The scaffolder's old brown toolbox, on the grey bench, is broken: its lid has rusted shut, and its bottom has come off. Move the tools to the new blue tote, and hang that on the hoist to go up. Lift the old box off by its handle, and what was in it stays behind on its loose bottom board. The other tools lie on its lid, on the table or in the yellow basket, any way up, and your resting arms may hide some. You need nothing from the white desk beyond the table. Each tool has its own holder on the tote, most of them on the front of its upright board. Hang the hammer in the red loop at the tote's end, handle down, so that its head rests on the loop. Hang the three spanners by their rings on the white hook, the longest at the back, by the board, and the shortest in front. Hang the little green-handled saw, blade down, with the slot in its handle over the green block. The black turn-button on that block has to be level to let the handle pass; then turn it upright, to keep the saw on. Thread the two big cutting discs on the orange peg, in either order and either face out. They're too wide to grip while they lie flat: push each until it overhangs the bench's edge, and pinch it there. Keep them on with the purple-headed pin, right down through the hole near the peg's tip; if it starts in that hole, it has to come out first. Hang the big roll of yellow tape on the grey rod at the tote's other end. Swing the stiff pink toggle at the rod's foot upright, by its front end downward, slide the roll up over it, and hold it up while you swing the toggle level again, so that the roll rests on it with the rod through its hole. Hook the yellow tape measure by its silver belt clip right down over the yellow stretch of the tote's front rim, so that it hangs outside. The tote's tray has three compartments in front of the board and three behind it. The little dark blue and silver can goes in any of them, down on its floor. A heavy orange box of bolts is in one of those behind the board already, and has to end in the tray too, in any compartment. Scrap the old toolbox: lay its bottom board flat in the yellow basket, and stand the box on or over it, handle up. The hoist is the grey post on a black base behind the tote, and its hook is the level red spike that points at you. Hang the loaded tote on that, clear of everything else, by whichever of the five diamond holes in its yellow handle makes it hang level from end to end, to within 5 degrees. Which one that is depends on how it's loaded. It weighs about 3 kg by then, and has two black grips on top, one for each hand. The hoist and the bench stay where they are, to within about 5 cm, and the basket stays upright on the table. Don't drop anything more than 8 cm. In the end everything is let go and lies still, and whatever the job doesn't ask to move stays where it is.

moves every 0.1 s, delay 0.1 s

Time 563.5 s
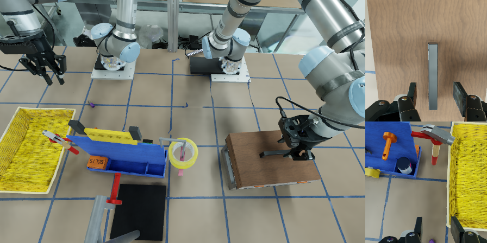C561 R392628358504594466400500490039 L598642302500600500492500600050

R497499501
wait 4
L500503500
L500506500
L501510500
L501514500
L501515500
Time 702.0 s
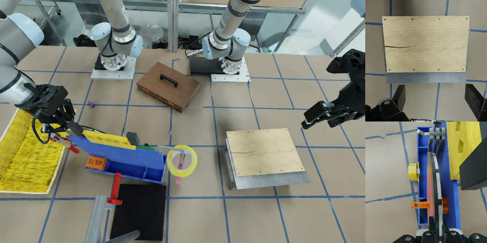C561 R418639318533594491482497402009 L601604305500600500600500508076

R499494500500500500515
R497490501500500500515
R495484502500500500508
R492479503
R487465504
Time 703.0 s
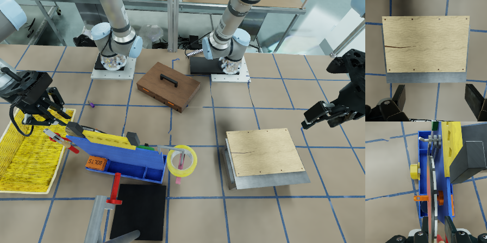C561 R414627319533594491482497402024 L601604305500600500600500508076

R498495501
R498497501
R499498501
hold
hold
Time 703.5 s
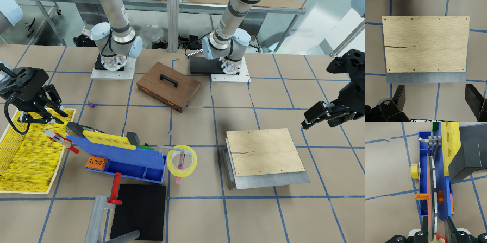C561 R413625319533594491482497402024 L601604305500600500600500508076

hold
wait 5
R498506508502502502500
R492519528505508509500
R483536556509516518500
R474552584512524527500
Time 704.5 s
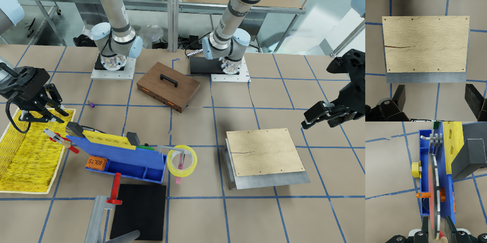C561 R412627321531595491480498402024 L601604305500600500600500508076

R467560602512530533500
R464559605509531534500
R468548589506526530500
R477533562503519521500
R486519538502511513500
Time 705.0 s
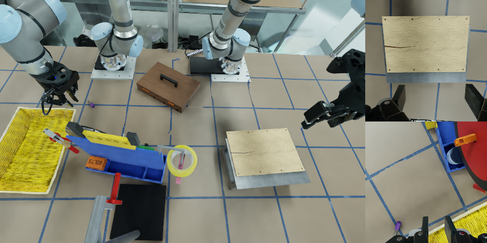C561 R404642349500600498454498411024 L601604305500600500600500508076

R492510520501506507500
R496504509500503503500
R498502504
hold
hold
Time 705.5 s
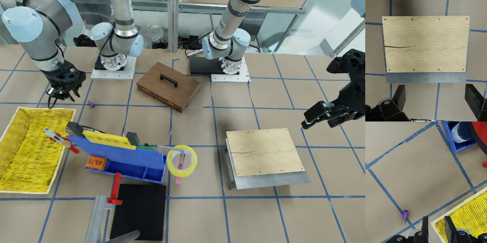C561 R401646356491600500448495415024 L601604305500600500600500508076

R496511504501502501500
R485538515503506502500
R473574534505511503500
R464607557508516504500
R470593551507514504500
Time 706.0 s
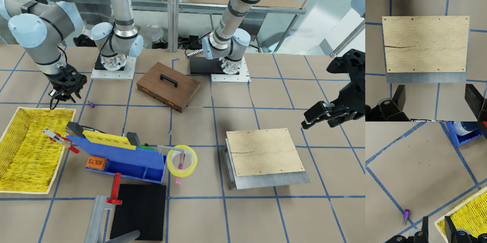C561 R398654359490599502445496417024 L601604305500600500600500508076

R471600567508516504500
R478593572507515504500
R483579567507514503500
R489557551505510502500
R494535533503506502500
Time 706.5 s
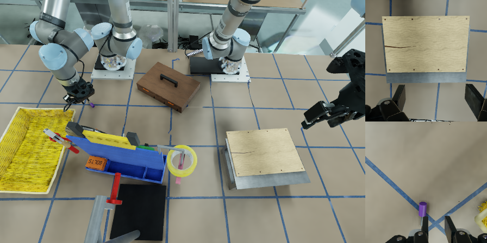C561 R390683378487599511432499426024 L601604305500600500600500508076

R497519518502503501500
R499509509
R500504504
R500502502
hold
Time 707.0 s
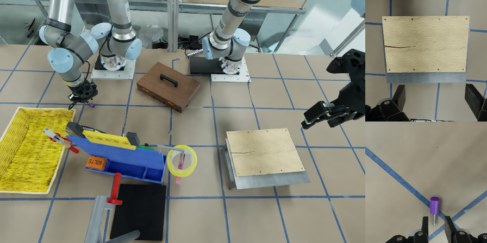C561 R389689384487598513429500429024 L601604305500600500600500508076

hold
hold
R499504500500501500510
R499506500500501500510
R499510501500502500510
R499513501500502500510
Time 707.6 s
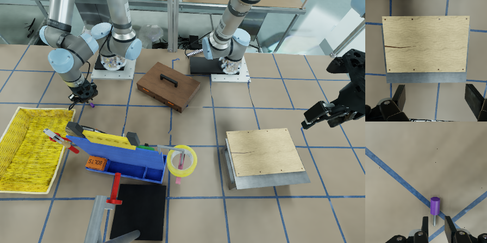C561 R389690384487598514429500429028 L601604305500600500600500508076

R499515501
R499515500
R499512500
R499511500
R499510500500501500500
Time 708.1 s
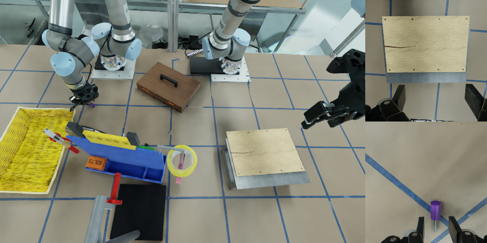C561 R388694385487598514428500430034 L601604305500600500600500508076

R499510500
R499510500
R499510500
R500509500500501500500
R500507500
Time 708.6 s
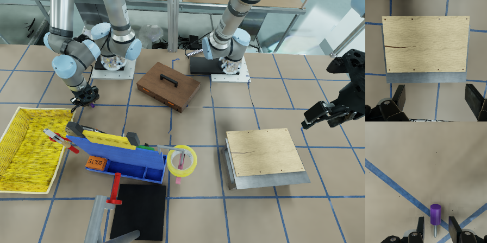C561 R388697385487598514428500431034 L601604305500600500600500508076

R500506500
R500505500
R500505501
R500505501
R499505501
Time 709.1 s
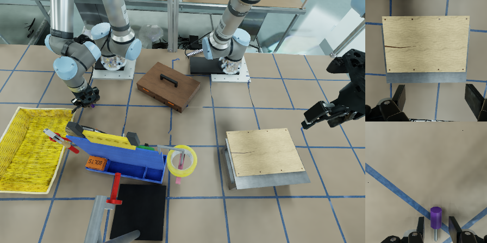C561 R388699385487598514427500431034 L601604305500600500600500508076

R499505500
R499504500
R500504500
R500504500
R500504500
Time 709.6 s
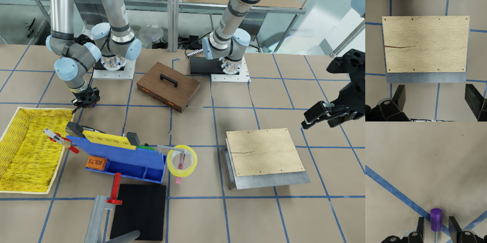C561 R388700385487598514427500432034 L601604305500600500600500508076

R500504500
R500505500
R500505500
R500504500
R500503500
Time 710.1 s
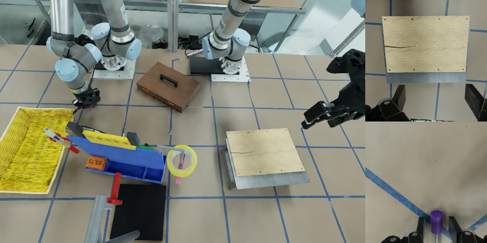C561 R388701385487598514427500432034 L601604305500600500600500508076

hold
R500501500500500500466
R500501500500500500466
R500500500500500500466
hold
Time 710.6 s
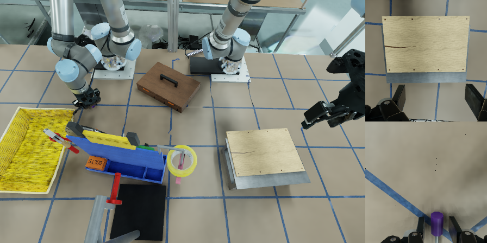C561 R388702385487598514427500432028 L601604305500600500600500508076

R500499500500500500478
R500499500500500500486
R500499500500500500486
R500499500500500500486
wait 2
R500495500
R500490500
R502478496498501500490
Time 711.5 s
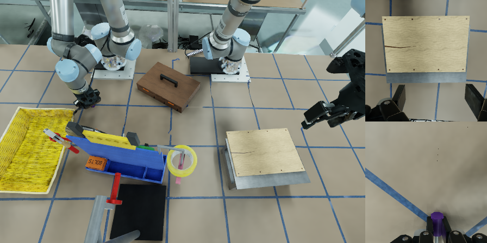C561 R388702385487598514427500432014 L601604305500600500600500508076

R505467492497502499490
R516456479491506498490
R527448467485509496490
R537442456479512495490
R544439448475514494490
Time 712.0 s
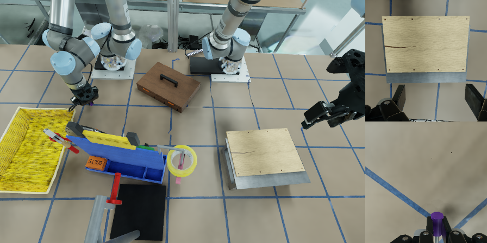C561 R391692381489599508424497435014 L601604305500600500600500508076

R536452458480511495490
R539451456479511494490
R540449453477512494490
R545444448475513494490
R536455458480511495490
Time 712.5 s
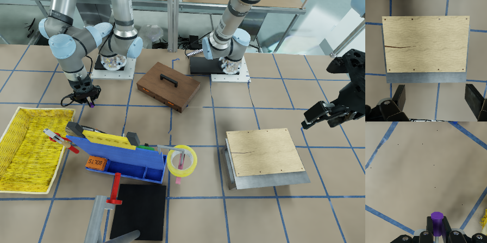C561 R402676367493599487416487447014 L601604305500600500600500508076

R538452455478512495490
R540450453477512494490
R544445448475514494490
R544443446473515493490
R544443446471515493490
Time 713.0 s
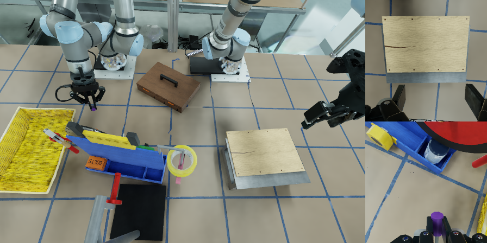C561 R414661353495593464409481463014 L601604305500600500600500508076

R539449450471516493490
R536453453471516493490
R530461458471517494490
R525466462471517494490
R518475468472516495490
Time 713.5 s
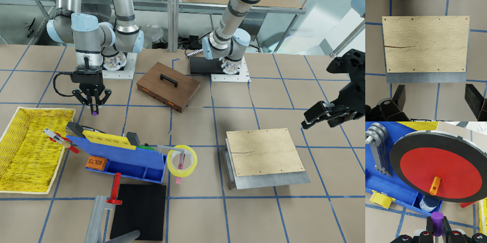C561 R425646338492579439404478485014 L601604305500600500600500508076

R512482475475515495490
R508488481478513496490
R505493487484510497490
R502497490484510497490
R500499491484510497490
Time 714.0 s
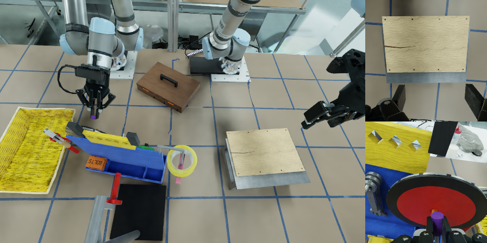C561 R428641330484562423402481505014 L601604305500600500600500508076

R498501492484510497490
R497502492483510497490
R497503493483510497490
R497503493484510498490
R497503494486509498490
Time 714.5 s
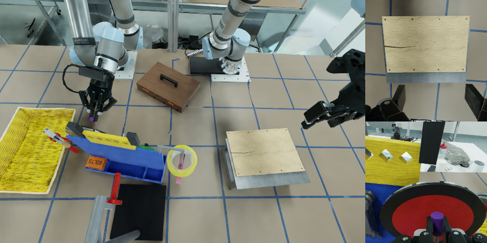C561 R427641327477548416403485518014 L601604305500600500600500508076

R498503495487509498490
R498502495488508498490
R498502495489507498490
R498501495490506498490
R499501496490506498490
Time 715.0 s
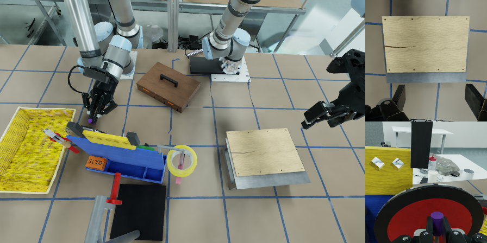C561 R426641326470537412405490528014 L601604305500600500600500508076

R499501496491505499490
R499501497493504499490
R499501497493504499490
R499502497493504499490
R499502497493505499490
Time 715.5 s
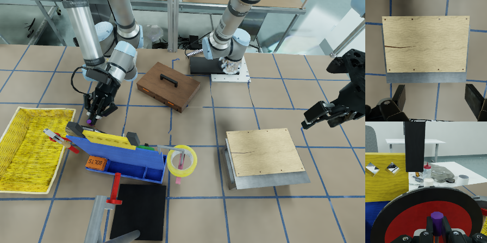C561 R425641324466530411406494534014 L601604305500600500600500508076

R499502497492505499490
R499501496492505499490
R499501496492505499490
R499501496492505498490
R500501497493504499490
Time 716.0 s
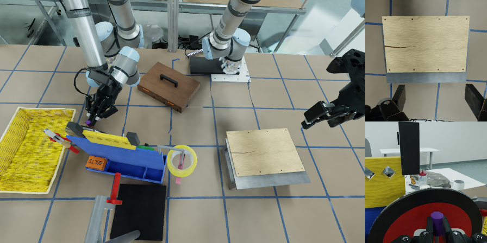C561 R425642323461523411408497539014 L601604305500600500600500508076

R500501498495503499490
R501501499497502499490
hold
hold
hold
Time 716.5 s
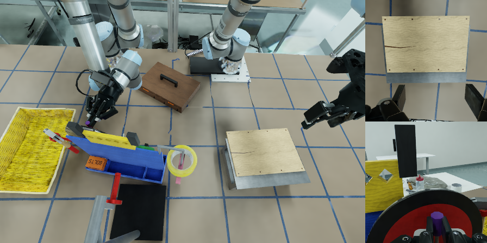C561 R424642323458519411409500542014 L601604305500600500600500508076

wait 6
R499501500
R499502500
R499504500
R499505500
R499506501
R499506501
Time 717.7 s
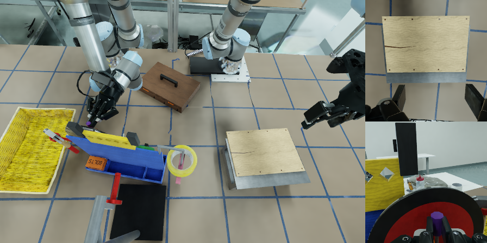C561 R425642323459519411409501542014 L601604305500600500600500508076

R499505501
R499505501
R499507500
R499508500
R499509500
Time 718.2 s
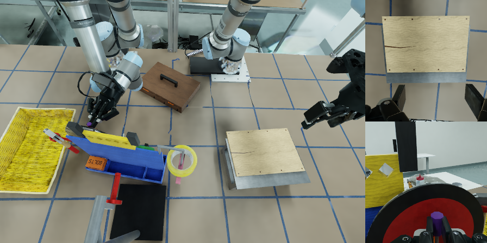C561 R425644323459519411409501542014 L601604305500600500600500508076

R499509500
R499509500
R499509500
R500508500
R500508500
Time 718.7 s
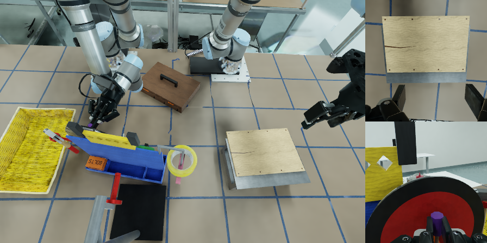C561 R425646323458519411409501543014 L601604305500600500600500508076

R500507500
R500506500
R500506500
R500505500
R500505500
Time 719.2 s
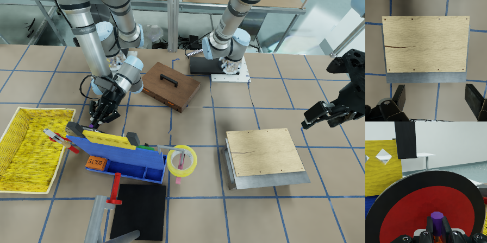C561 R425648323458519411409501543014 L601604305500600500600500508076

R500504500
R500503500
R500503500
R500504500
R500504500
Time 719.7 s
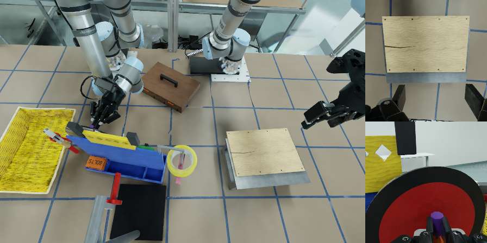C561 R425650323458519411409501543014 L601604305500600500600500508076

R500504500
R500504500
R500504500
R500503500
hold
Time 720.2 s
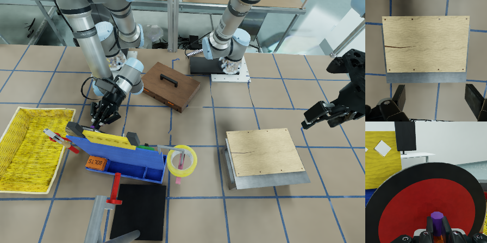C561 R425651323458519411409501543014 L601604305500600500600500508076

hold
hold
hold
hold
R500500500500500500522
R500500500500500500522
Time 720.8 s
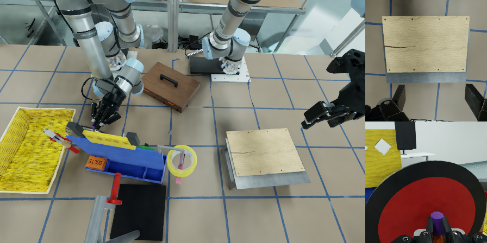C561 R425651323458519411409500542014 L601604305500600500600500508076

R501499503500500500522
R502498506500500500522
R504497510500500500516
R505496513
R506495514
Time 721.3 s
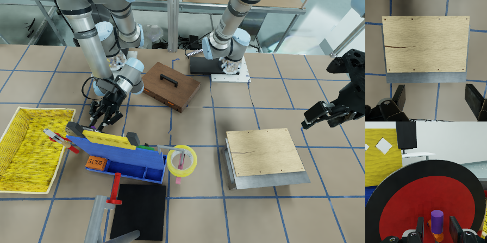C561 R425651324459519411409500542036 L601604305500600500600500508076

R505496513
R507485518
R510474524
R508475521
R506480516
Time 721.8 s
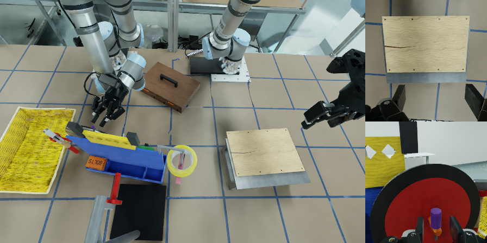C561 R427648329459519411409500542037 L601604305500600500600500508076

R504488510
R502493505
R501496503
R500498502
R500498502
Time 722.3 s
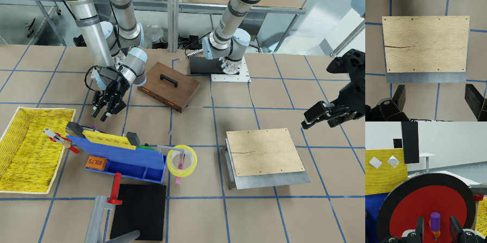C561 R429645332459519411409500542037 L601604305500600500600500508076

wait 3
R507497497500499502500
R529492489501496506500
R563484479503493513500
R604475473504489520500
R644464476505486526500
R623469484504489521500
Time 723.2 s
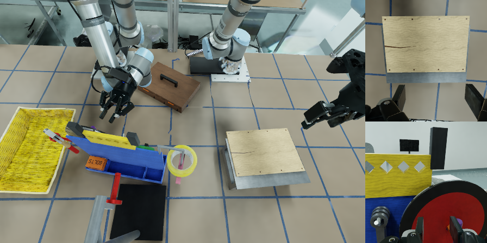C561 R442641327462517409408491537037 L601604305500600500600500508076

R643461497503488524500
R606470503502491517500
R624462516502490520500
R632457530502490521500
R607465527502492517500
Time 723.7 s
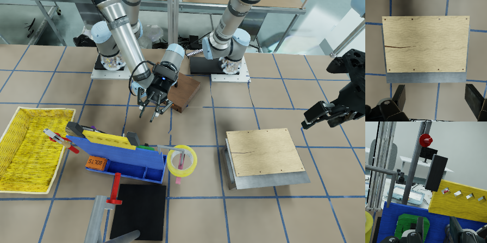C561 R480630325469513406408469526037 L601604305500600500600500508076

R603465534501492516500
R580472531501494513500
R556480523500495509500
R535488516500497506500
R519494509500498503500
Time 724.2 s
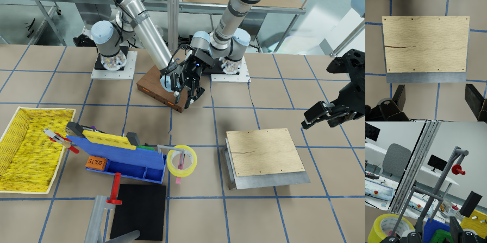C561 R509620333475510404413455518037 L601604305500600500600500508076

R509498504
R504500502
R502501500
hold
R507503498501499503500
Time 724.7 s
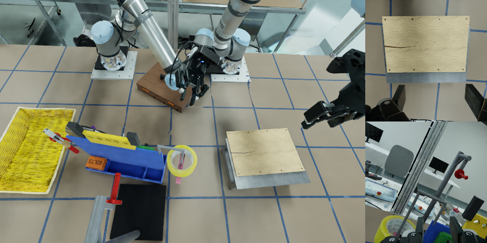C561 R512619335476509403413454517037 L601604305500600500600500508076

R525510495503497508500
R551522492506493516500
R581536490509489526500
R610552490511484536500
R593545493509487530500
R608557498510484536500
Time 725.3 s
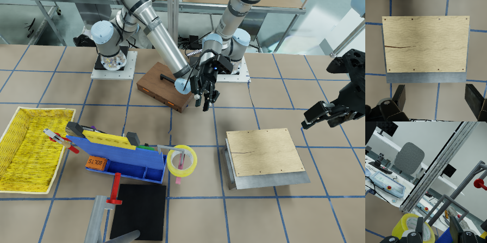C561 R529626333482512402423437507037 L601604305500600500600500508076

R619568505510481541500
R597557506508484533500
R608568513508482538500
R611575521507480541500
R588562519505484533500
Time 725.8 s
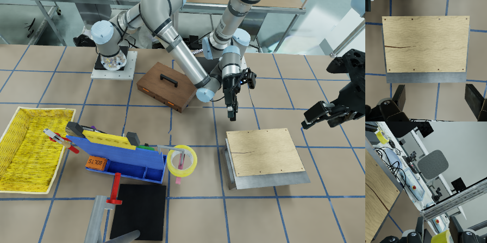C561 R561644333493517402452413488037 L601604305500600500600500508076

R590567525505482535500
R583567529504483534500
R576565530504484532500
R561554526503486526500
R541538519502491518500
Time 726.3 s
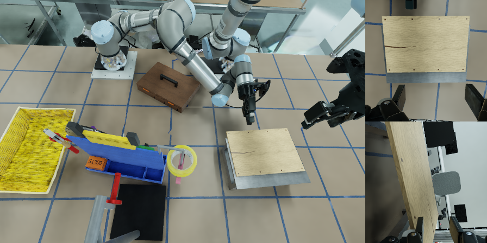C561 R587663340504522403488403478037 L601604305500600500600500508076

R524524511501494511500
R513514506500497506500
R506508503500498503500
R503505501
R502504501
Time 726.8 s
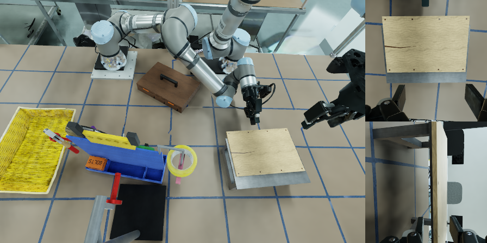C561 R595670343507524403502403476037 L601604305500600500600500508076

R501503500
R501503500
R501502500
R501502500
R501502500
R500502500
R500502500
R500502500
R500502500
R500502500
R500502500
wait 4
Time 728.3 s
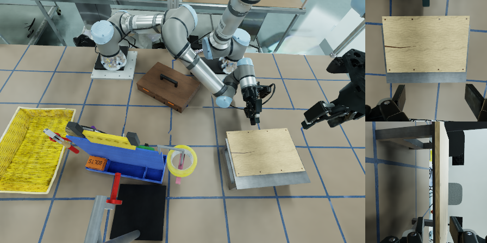C561 R596671344508524403502403476037 L601604305500600500600500508076

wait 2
R501500495
R501501490
R501501486
R501501483
R501501482
R501501485
R501501486
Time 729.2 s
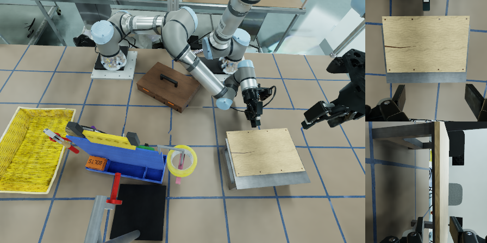C561 R596671340508524403502403476037 L601604305500600500600500508076

R501501487
R501500487
R500500489
R500500489
R500500490
